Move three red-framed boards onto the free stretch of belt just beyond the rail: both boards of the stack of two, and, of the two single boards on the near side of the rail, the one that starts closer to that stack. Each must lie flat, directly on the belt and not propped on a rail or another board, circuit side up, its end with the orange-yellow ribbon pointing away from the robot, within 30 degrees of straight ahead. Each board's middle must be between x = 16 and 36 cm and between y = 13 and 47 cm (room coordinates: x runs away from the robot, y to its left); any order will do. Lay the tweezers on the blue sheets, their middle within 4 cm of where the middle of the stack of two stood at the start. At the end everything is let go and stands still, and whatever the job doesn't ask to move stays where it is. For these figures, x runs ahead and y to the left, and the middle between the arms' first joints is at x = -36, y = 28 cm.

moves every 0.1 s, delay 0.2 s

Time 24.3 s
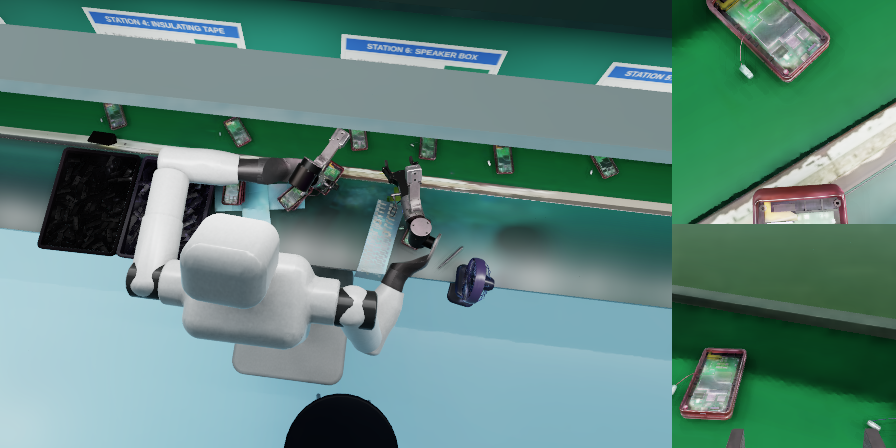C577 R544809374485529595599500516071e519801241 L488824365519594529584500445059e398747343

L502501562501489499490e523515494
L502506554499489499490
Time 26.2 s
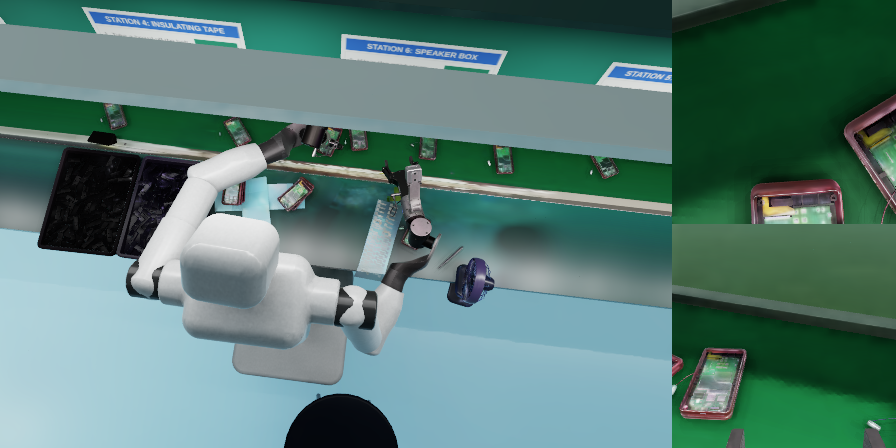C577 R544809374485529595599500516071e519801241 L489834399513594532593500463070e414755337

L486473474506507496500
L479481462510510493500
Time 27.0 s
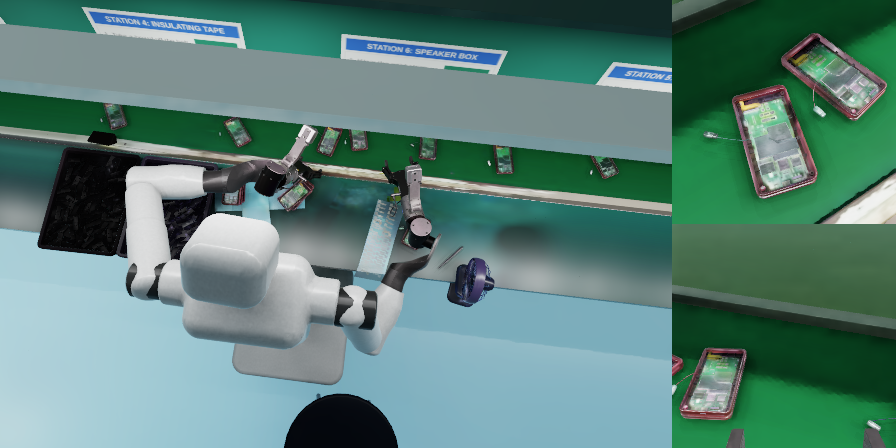C577 R544809374485529595599500516071e519801241 L473821370538579549580498440070e369760334

L476502456506510495500e458503468
L482505469502506497500
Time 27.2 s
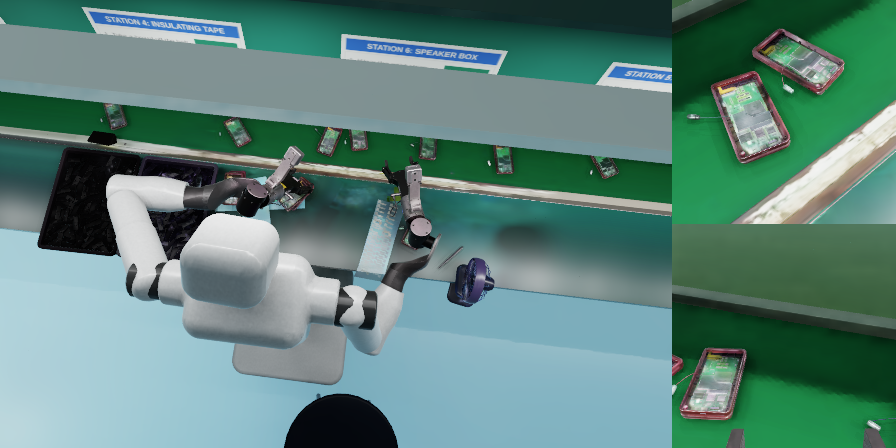C577 R544809374485529595599500516071e519801241 L467820359548571551573500431070e357760328

L492501487502503498500
L496502494
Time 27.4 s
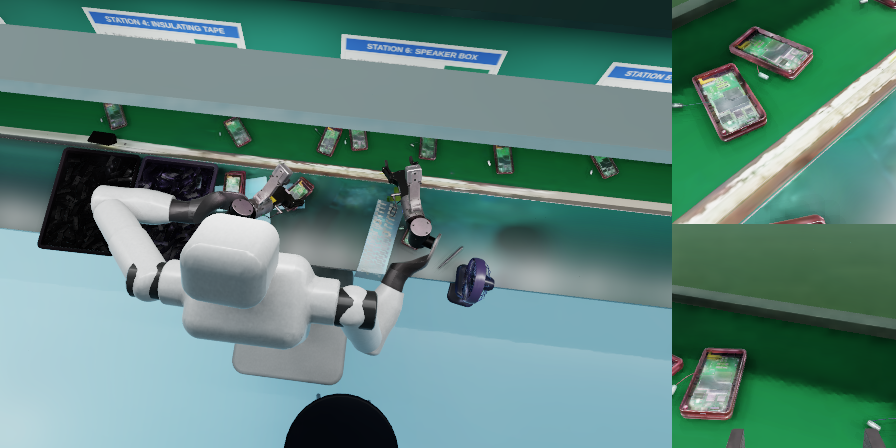C577 R544809374485529595599500516071e519801241 L463821351554567551568500427070e350761322

hold
hold
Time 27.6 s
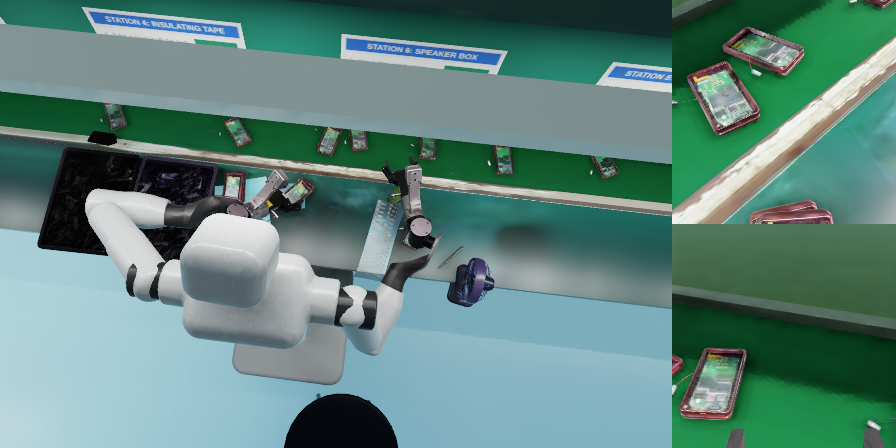C577 R544809374485529595599500516071e519801241 L462821349555566550567501426070e347760320

hold
hold
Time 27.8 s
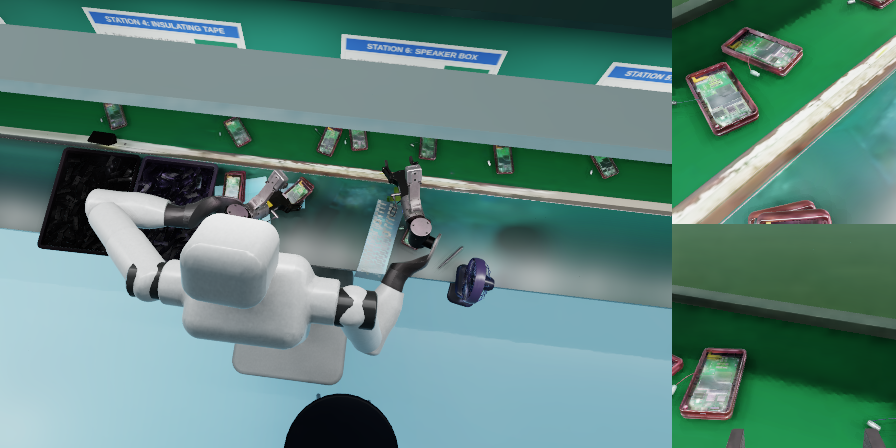C577 R544809374485529595599500516071e519801241 L462821349556566550567500426070e347760320

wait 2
L499503501
L499506502
L499508502
L500507502
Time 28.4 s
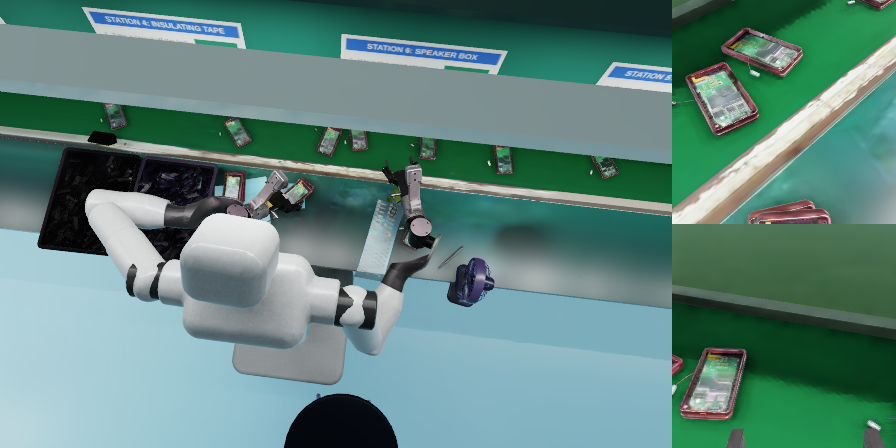C577 R544809374485529595599500516071e519801241 L462822349556566550567500426070e347760320

L500505501
L501505500
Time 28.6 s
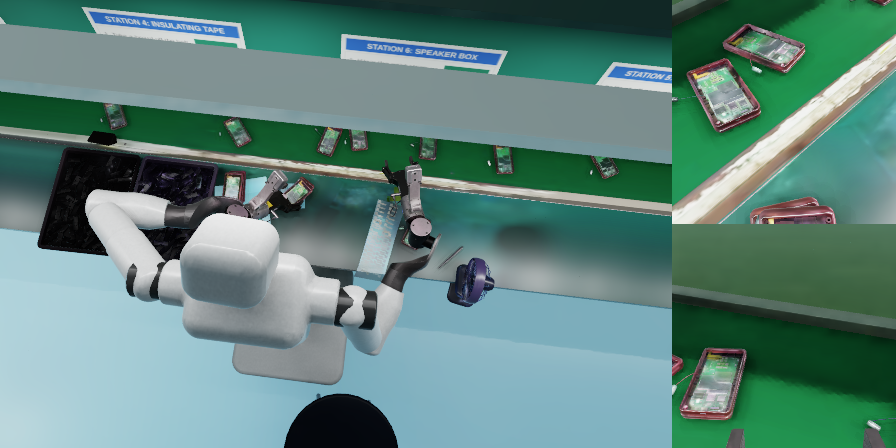C577 R544809374485529595599500516071e519801241 L461823350555566551567501426070e347761320

L501507500
L501506500
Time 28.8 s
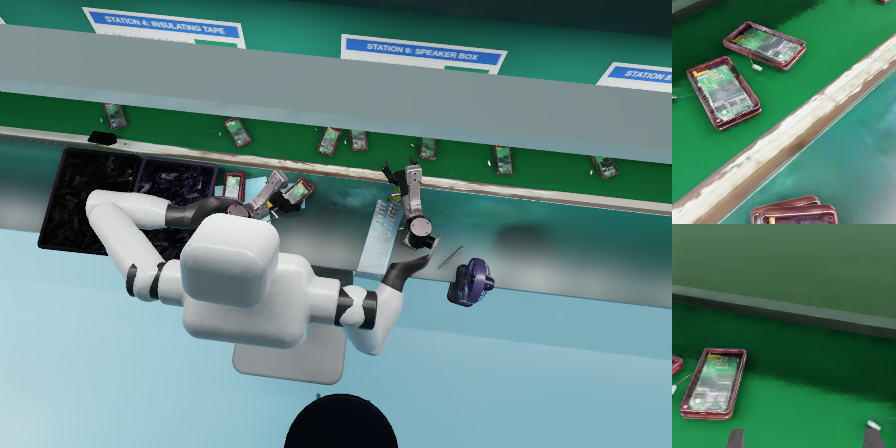C577 R544809374485529595599500516071e519801241 L461824350555566551567501426070e347761319

L501505500
L502506500
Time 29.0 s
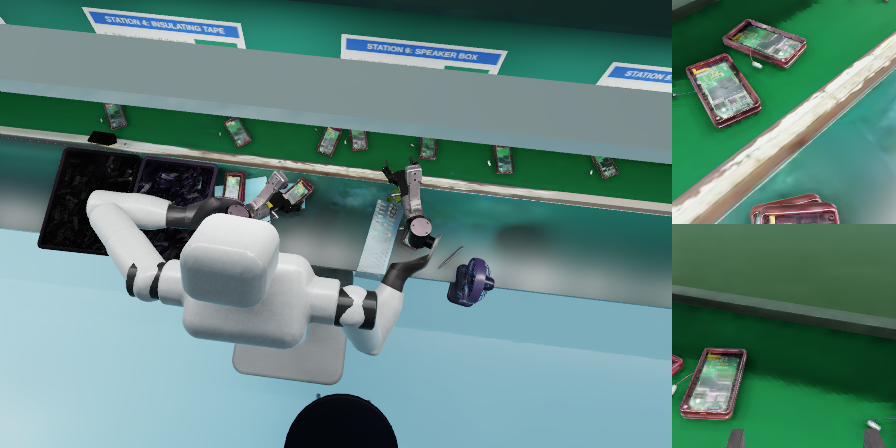C577 R544809374485529595599500516071e519801241 L461825350555566551567501426070e348761319

L502504500
L501502500
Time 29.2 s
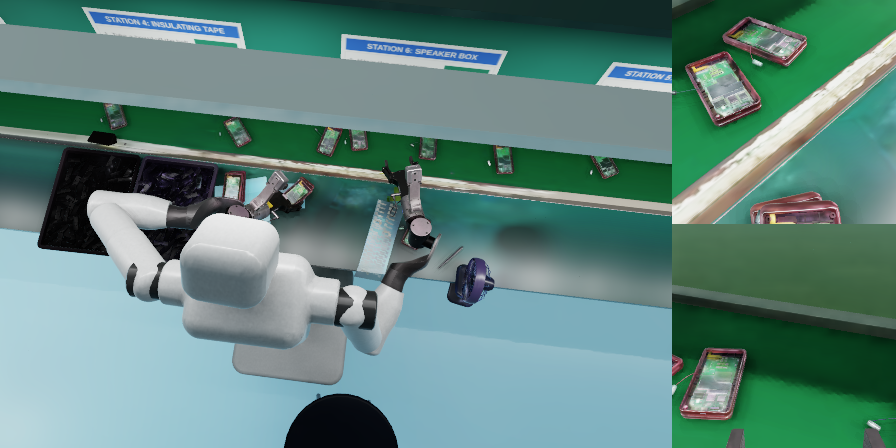C577 R544809374485529595599500516071e519801241 L461826350555566551567501426070e348762319

hold
hold
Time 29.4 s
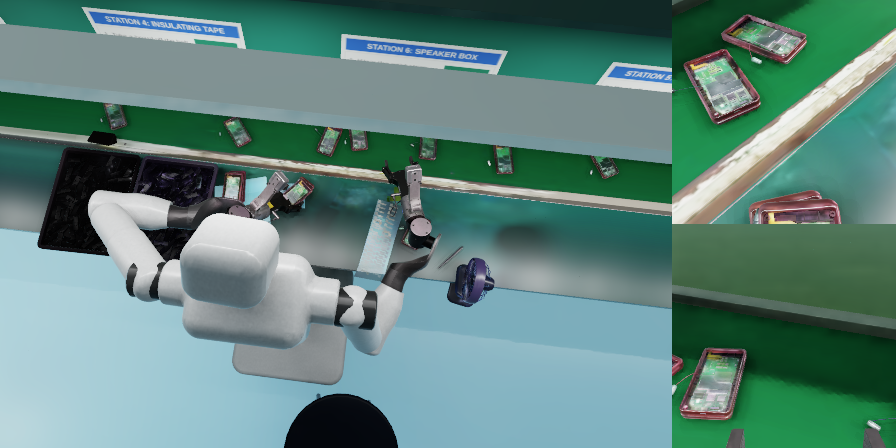C577 R544809374485529595599500516071e519801241 L461827350555566551567501426070e348762319

L501500500499500500460
L501500500499500500460
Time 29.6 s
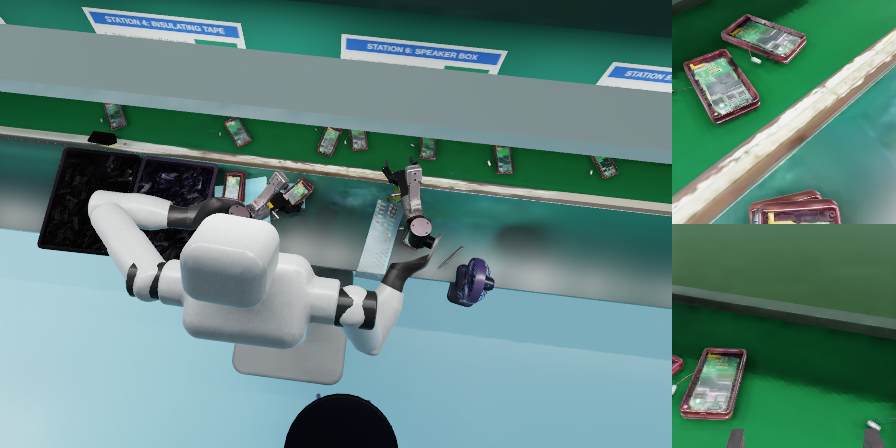C577 R544809374485529595599500516071e519801241 L461827350555566550567501426070e348762319

L501499501500500500460
L501499501500500500460
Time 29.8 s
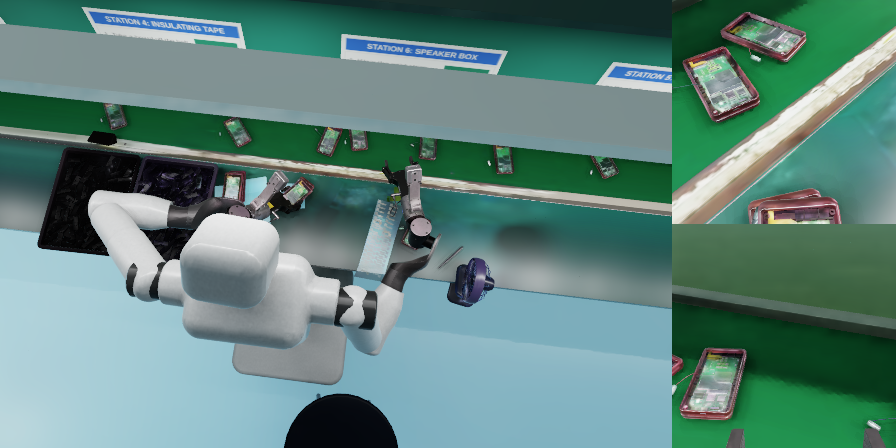C577 R544809374485529595599500516071e519801241 L461827350555567550567500426059e348762319

L502493502500500500460
L502487504
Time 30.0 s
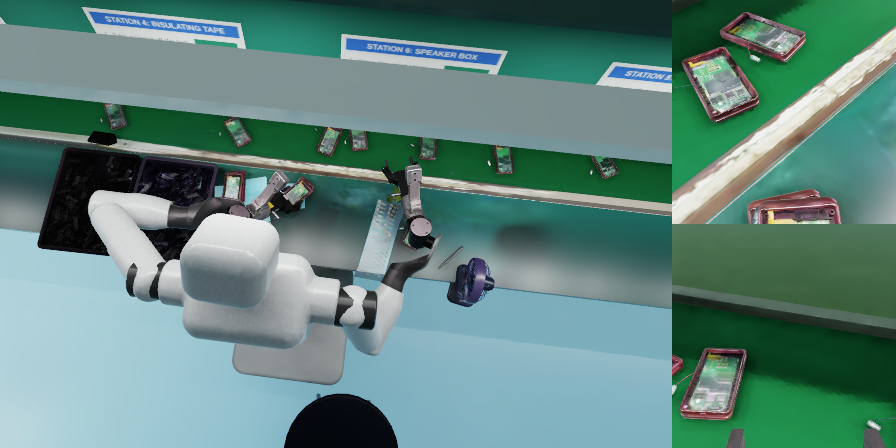C577 R544809374485529595599500516071e519801241 L462827350555567550567500426059e348762320

L500482517501496500490
L496482529501492500490
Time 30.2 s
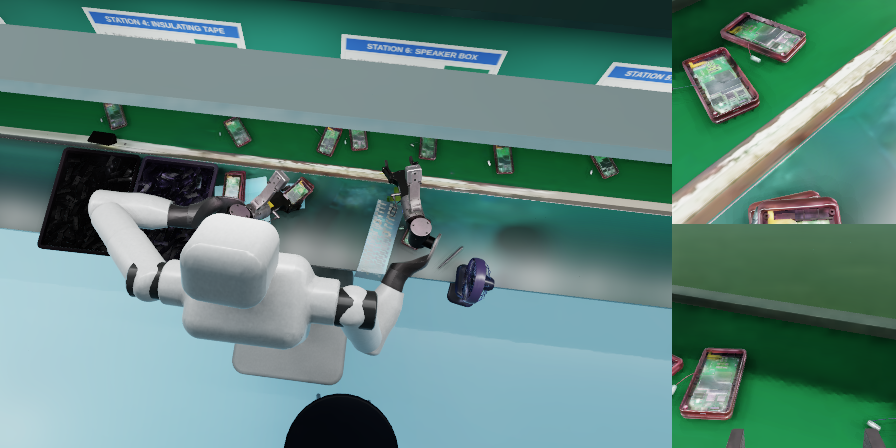C577 R544809374485529595599500516071e519801241 L462826350555567550567500426059e348762320

L490488544501488499490
L484495554501484500490
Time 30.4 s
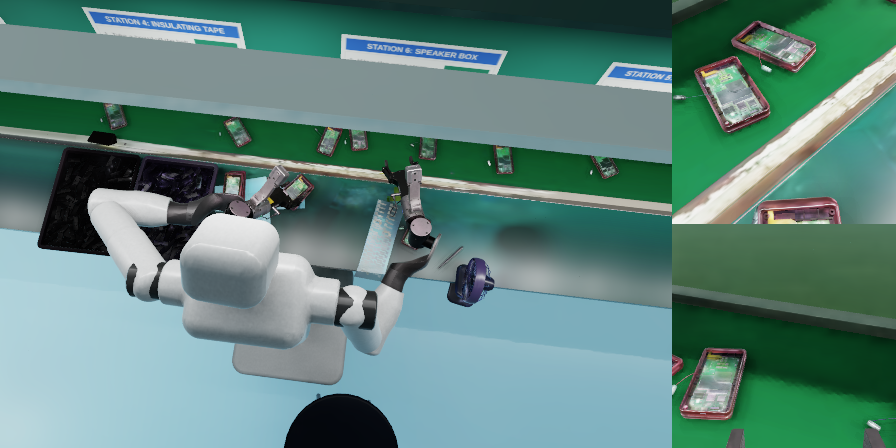C577 R544809374485529595599500516071e519801241 L461823354553567552570500428059e349761321

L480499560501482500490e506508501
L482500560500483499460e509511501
